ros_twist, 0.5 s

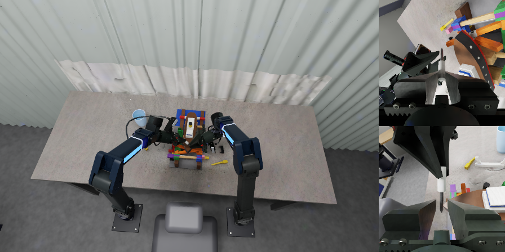R 325 -19 215, -23 80 -54, 93 1 -38, 19. L 335 21 247, 16 -80 -58, 47 58 -66, 12. Camera -82 -27 1173, 47 2 -88, 4 -100 0

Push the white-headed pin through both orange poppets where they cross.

right_twist: {linear: {x: 0.019, y: -0.025, z: 0.051}, angular: {x: 0.00, y: 0.00, z: 0.00}}
right_gripper: {position: 0.020}
left_twist: {linear: {x: 0.000, y: -0.001, z: 0.001}, angular: {x: 0.00, y: 0.00, z: 0.00}}
left_gripper: {position: 0.000}
